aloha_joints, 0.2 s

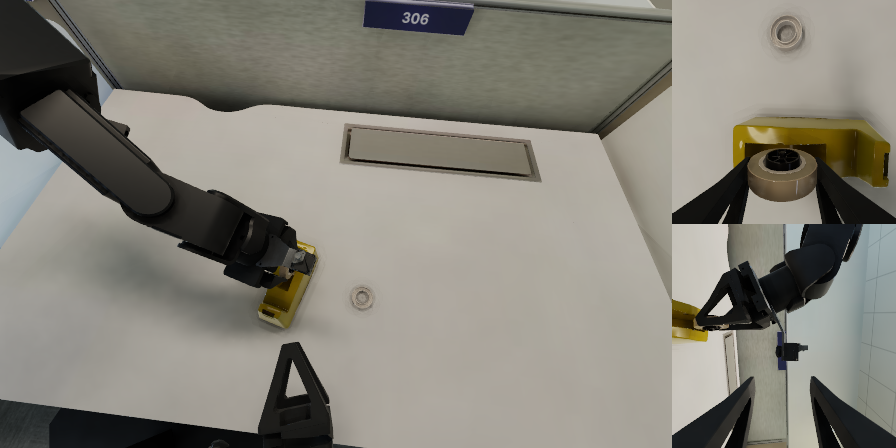R joints -27 22 50 -91 54 -1 -29, 414 64 196, 24 97 7, -2 -7 100, 43. L joints 71 -48 -105 104 66 19 -46, 444 206 101, 38 -14 -91, -69 -70 -17, 47. Camera 452 38 549, 20 40 -89, 91 -41 2
[1.237, -0.837, -1.833, 1.807, 1.159, 0.340, -0.799, 0.47, -0.474, 0.376, 0.879, -1.587, 0.943, -0.011, -0.502, 0.43]

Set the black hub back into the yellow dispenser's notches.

[1.237, -0.840, -1.838, 1.804, 1.159, 0.338, -0.804, 0.42, -0.474, 0.376, 0.879, -1.587, 0.943, -0.011, -0.502, 0.44]
